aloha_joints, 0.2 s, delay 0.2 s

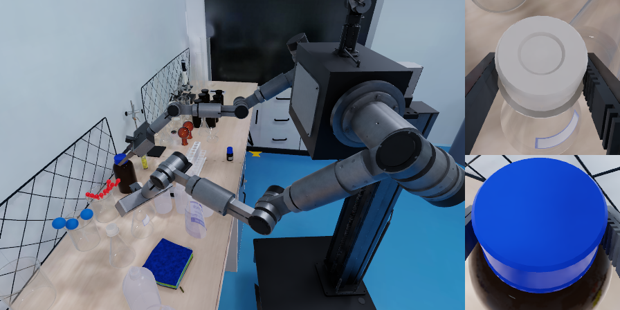R joints 148 -91 -86 -35 14 43 -23, 831 -237 161, 76 19 -62, 24 -97 0, 53. L joints -124 -113 115 -59 -7 58 15, 710 13 142, 47 -49 -74, -72 -70 0, 37. Torso joints 653. Base. Camera 402 694 806, -3 -82 -56, -100 4 0
[-2.163, -1.977, 2.004, -1.022, -0.121, 1.004, 0.269, 0.40, 2.579, -1.588, -1.508, -0.604, 0.244, 0.752, -0.398, 0.57, 0.653, 0.000, 0.000, 0.000]

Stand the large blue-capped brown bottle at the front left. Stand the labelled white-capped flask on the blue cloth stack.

[-2.164, -1.978, 2.004, -1.021, -0.120, 1.005, 0.269, 0.00, 2.578, -1.588, -1.507, -0.611, 0.243, 0.758, -0.395, 0.12, 0.653, 0.000, 0.000, 0.000]
